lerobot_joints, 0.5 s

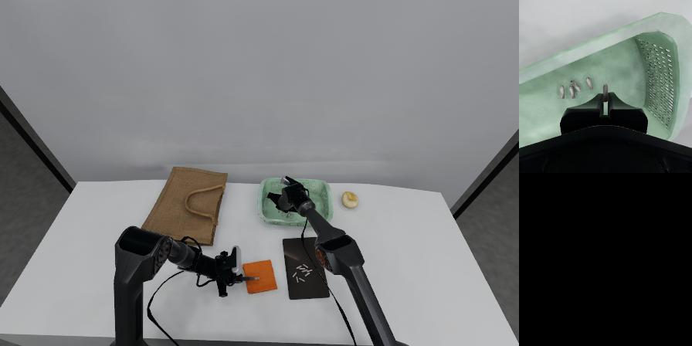R joints 19 160 -140 1 50 46, 568 -60 60, 37 16 -92, 33 90 29, 4. L joints -16 124 -43 86 -33 -21, 280 91 42, 8 -61 -79, 99 10 3, 12. Camera -89 -12 989, 67 4 -74, 4 -100 -2
{"right_j1.pos": 18.5, "right_j2.pos": 159.6, "right_j3.pos": -140.2, "right_j4.pos": 0.6, "right_j5.pos": 50.5, "right_j6.pos": 45.7, "right_grip.pos": 4, "left_j1.pos": -16.1, "left_j2.pos": 124.2, "left_j3.pos": -43.5, "left_j4.pos": 85.9, "left_j5.pos": -33.3, "left_j6.pos": -20.7, "left_grip.pos": 12}

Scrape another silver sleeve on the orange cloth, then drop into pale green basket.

{"right_j1.pos": 18.1, "right_j2.pos": 159.9, "right_j3.pos": -140.0, "right_j4.pos": 0.4, "right_j5.pos": 49.7, "right_j6.pos": 45.3, "right_grip.pos": 0, "left_j1.pos": -16.1, "left_j2.pos": 124.2, "left_j3.pos": -43.5, "left_j4.pos": 85.9, "left_j5.pos": -33.3, "left_j6.pos": -20.7, "left_grip.pos": 0}
